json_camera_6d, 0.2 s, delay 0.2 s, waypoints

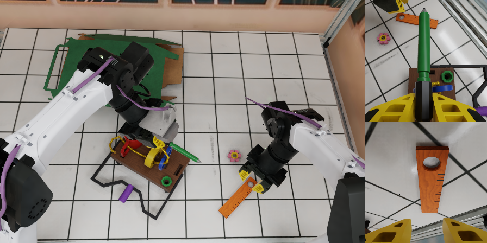R 177 158 815, -34 64 69, 71 66 -26, 27. L -46 42 720, 53 63 57, -52 77 -37, 14. Camera 859, 5 -44 -90
{"right": {"position": [0.177, 0.158, 0.815], "rotation": [0.617, -0.402, 0.676, 0.709, 0.657, -0.256], "gripper": 0.027}, "left": {"position": [-0.046, 0.042, 0.720], "rotation": [0.670, 0.099, -0.736, -0.517, 0.774, -0.367], "gripper": 0.014}}

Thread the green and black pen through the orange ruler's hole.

{"right": {"position": [0.178, 0.163, 0.811], "rotation": [0.622, -0.373, 0.689, 0.707, 0.646, -0.288], "gripper": 0.028}, "left": {"position": [-0.046, 0.042, 0.719], "rotation": [0.666, 0.104, -0.739, -0.519, 0.775, -0.359], "gripper": 0.000}}
